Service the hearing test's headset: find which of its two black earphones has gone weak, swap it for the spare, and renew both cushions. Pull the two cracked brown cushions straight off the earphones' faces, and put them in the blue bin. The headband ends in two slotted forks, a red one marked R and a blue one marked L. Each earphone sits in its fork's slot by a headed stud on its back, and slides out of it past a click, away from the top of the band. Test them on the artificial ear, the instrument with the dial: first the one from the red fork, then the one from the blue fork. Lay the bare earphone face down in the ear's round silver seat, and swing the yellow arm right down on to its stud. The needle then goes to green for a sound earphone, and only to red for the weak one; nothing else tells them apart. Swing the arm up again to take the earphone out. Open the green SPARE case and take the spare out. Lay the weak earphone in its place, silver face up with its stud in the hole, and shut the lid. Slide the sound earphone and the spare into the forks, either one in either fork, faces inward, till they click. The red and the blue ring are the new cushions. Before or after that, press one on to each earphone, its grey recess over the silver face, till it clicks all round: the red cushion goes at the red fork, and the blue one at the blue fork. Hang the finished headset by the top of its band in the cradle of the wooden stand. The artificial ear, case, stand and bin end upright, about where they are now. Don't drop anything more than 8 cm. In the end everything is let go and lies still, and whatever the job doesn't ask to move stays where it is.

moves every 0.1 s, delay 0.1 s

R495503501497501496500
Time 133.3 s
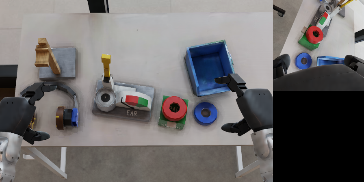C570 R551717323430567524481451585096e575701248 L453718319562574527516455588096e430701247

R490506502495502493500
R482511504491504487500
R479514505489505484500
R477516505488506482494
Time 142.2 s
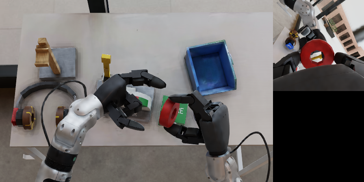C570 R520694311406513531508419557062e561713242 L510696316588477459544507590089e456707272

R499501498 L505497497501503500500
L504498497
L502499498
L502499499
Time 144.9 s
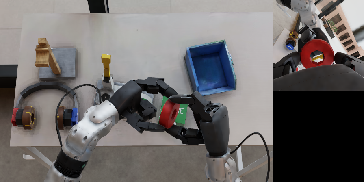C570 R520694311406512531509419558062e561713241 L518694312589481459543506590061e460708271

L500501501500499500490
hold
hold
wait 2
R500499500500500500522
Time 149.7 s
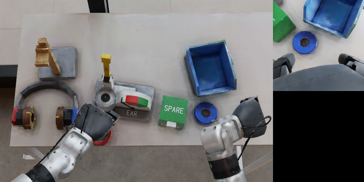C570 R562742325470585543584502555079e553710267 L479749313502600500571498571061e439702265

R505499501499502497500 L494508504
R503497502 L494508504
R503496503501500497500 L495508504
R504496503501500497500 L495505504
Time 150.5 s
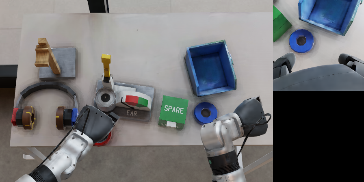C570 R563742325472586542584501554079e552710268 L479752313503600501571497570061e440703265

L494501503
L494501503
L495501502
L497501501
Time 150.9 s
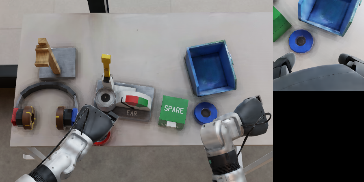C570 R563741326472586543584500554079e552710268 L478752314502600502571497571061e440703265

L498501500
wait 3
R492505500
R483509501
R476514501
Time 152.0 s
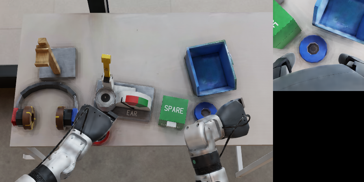C570 R552747326472586542584501554079e543712269 L478752314501600503570497571061e440703265

R491509505
R490509505
R493507504
R494506504
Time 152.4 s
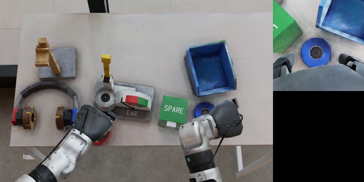C570 R550750327473586542584500554079e540712269 L477752314501600503570497571061e440703265

R494506505
R494507505
R494507505
R494507504
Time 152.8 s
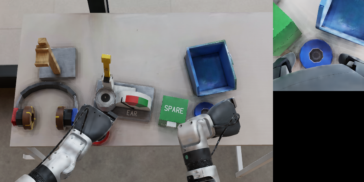C570 R549753328474587543585500553079e539712270 L477752314501600503570497571061e440703265

R495504503
R495502502
R494502502501499502467
R494502501500499503467
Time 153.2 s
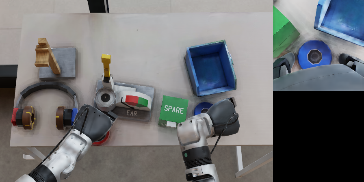C570 R550753328474587543585499553079e538711271 L477752314501600503570497571061e440703265

R494502501500498502472
R493502501500498502476
R494502502501498502479
R494502501501499502480
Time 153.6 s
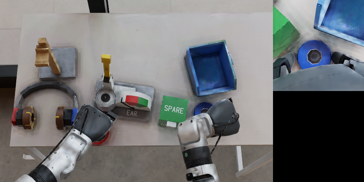C570 R550753328474587543585500553070e538711271 L477752314501600503570497571061e440703265

R494502501501499502481
R494502501501498502481
R494502501
R494502500500499501486
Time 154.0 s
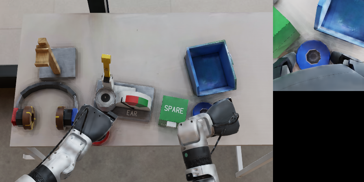C570 R549753329473586543585500553065e538711271 L477752314501600502570497571061e440703265

R495502500499499501486
R495502500499499501486
R495503500
R495503500
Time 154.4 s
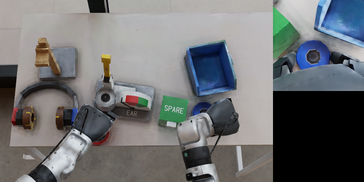C570 R549753329474586543585499553065e538711271 L477752314501600502570497571061e440703265

R495502500
R495502500
R495502500
R495501500
R495499500
R495499500
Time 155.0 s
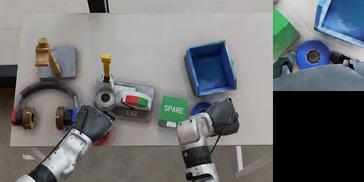C570 R549753329473586543585500553065e538711271 L477752314501600502570497571061e440703265

R496499500
R497500500
R497500500
R497500500
R497500500
R497500500
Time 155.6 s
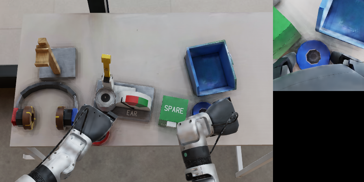C570 R549752329473586543585500553065e538711271 L477752314501600502570498571061e440703265

hold
hold
hold
R499491500 L500500500500500500517
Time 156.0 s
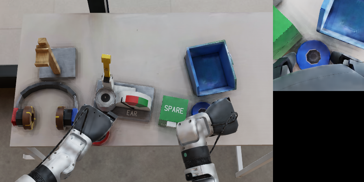C570 R548752329472586543584500554065e539711271 L477752314501600502570498571061e440703265

R499481499501500501490 L500499500500500500517
R499475496504497506490 L500499500500500500512
R498474492506494511490 L502497503501500499509
R495476489508491516490 L502488502501500499508
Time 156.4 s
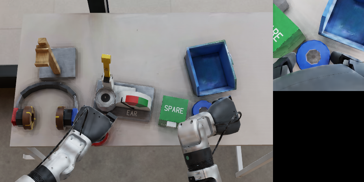C570 R549746327466583544583504556065e542712268 L477753313500600501570499571067e439702265

R489478488509489519490 L502478502501500499507
R489478488510489520490 L509467504502501492507
R491478489510489520490 L516463506503502485506
R493477489510489520490 L521462508503502479506
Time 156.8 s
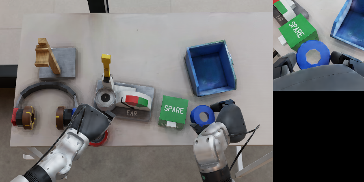C570 R545739322442568545572516568065e551714260 L477746314505600500570496572069e437701264

R494477489510490520490 L524463509504502476506
R494477489511490520490 L524463509504502474507
R496477489511490520490 L524463510505502473506
R497476490511490520490 L524463509505502473507
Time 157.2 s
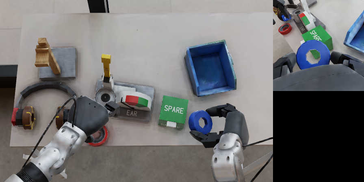C570 R543732316420545540555526580065e556715251 L485734316535594503566473570071e436700264

R497475490511490520490 L523463510504502473506
R496473493511491519490 L521464509504502474507
R495471495511491519490 L521463509504502474506
R493466502511491519490 L522462510505501474506
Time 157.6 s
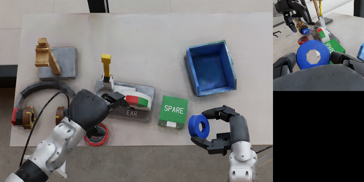C570 R539724313408520533537528589065e558714248 L492724318560580504557454568072e438701264

R491463506511491519490 L522462510504501474506
R489459512510491520490 L521461510505501474507
R487457516509491520490 L520461510505502473506
R486456518508490520490 L520461509505502473506
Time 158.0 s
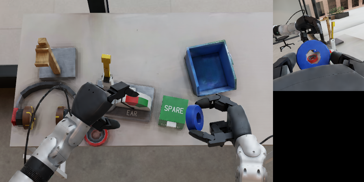C570 R535711317403498523522523595065e558714253 L498716321578562506543439566074e441703266

R485457519508490520490 L519461509504501474506
R485457519508490520490 L519461509504501474506
R484457520507491521490 L519461508504501474506
R486461518507491519490 L518462508505501474506
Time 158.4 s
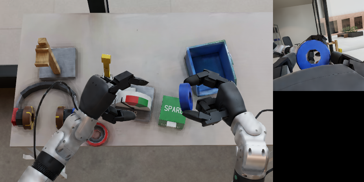C570 R527693325405471507502515599065e554710265 L506704324594533506522426564076e449705269

R488464516506492517490 L518462508505501474506
R495478510504495511490 L516466507504501477506
R499489504502498506490 L513471505503501480506
R502496500501500503490 L510475504503501484505
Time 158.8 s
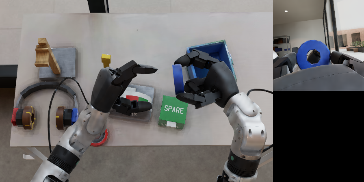C570 R524687328408461500495512599065e552708271 L510696326599511506505422562078e455706272

R502496500 L508478503503501487505
R502496500 L507481502503501489505
R502496500 L507482501503501490505
R502497500 L507483501503501491500
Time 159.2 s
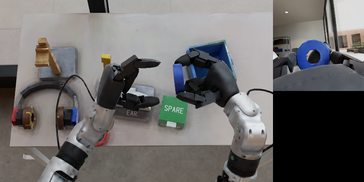C570 R524686328408460500495511599065e552708271 L513692327600499506496421561079e459706274

L506483501503501492500
L506483500503501492500
L506483500503501491500
L505486500502501493500
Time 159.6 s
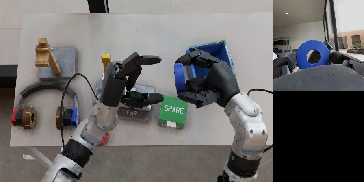C570 R524686328409459500495511599065e552708271 L513690328600494506491421560080e461706275

L504489499502501496500
L504490498503501497500
L504490498503501497500
L503490498503501497500
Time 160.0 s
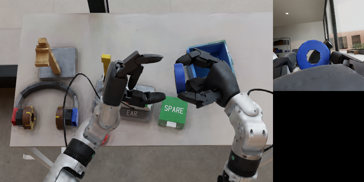C570 R524686328409459500495511599065e552708271 L514689328599491506489421560080e462705275

L503490497502502498500
L503492498
L503494498
L501498499
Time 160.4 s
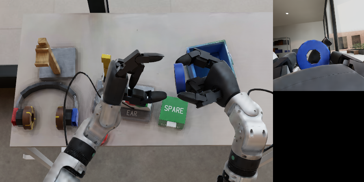C570 R524686328409459500495511599065e552708271 L515687328599490505489420559080e462705275

hold
hold
hold
hold
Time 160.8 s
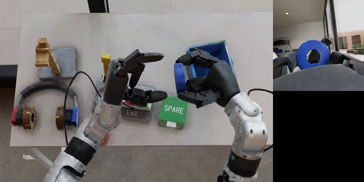C570 R524686328409459500495511599065e552708271 L515686327599489504489420559080e463705275

L506498496500499499500
L511496493500498499500
L510497494
L510499497
L510500499
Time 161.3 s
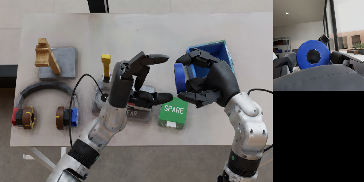C570 R524686328409459500495511599065e552708271 L518685326599488506487420559080e464706275

L510501500
L506502501
L506502502
L507501501
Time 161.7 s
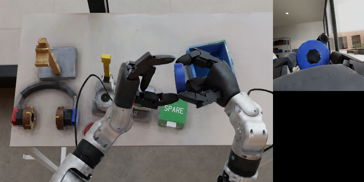C570 R524686328409459500495511599065e552708271 L521685326599488506487420559080e465706275

L508501501
L506501501
L504501501
L502501501
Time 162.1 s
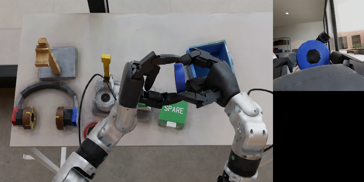C570 R524686328409459500495511599065e552708271 L523685326599488506487420559080e467705276

L501502501500499501467
L501502501500499501467
L501502501500499501476
L500501501500500500489
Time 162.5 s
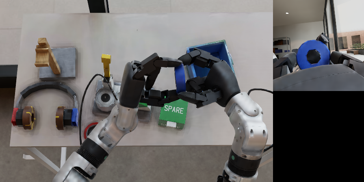C570 R525686328409459500495511599065e552708271 L523685326599488506487420559061e467705276

L500501501500500500490
L500501500500500500491
L500501500500500500491
hold
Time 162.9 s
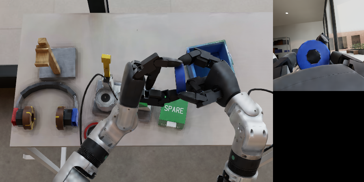C570 R525686328409459500495511599065e552708271 L523685326599488506487420559061e467705276

hold
hold
hold
R499500500500500500519
R499500500500500500519
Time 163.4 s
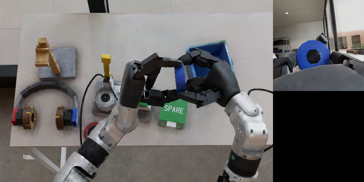C570 R524686328409459500495511599066e552708271 L523685326599488506487420559061e467705276

R499500500500500500514
R500501500500500500510
R500501500500500500507
R500500500500500500506
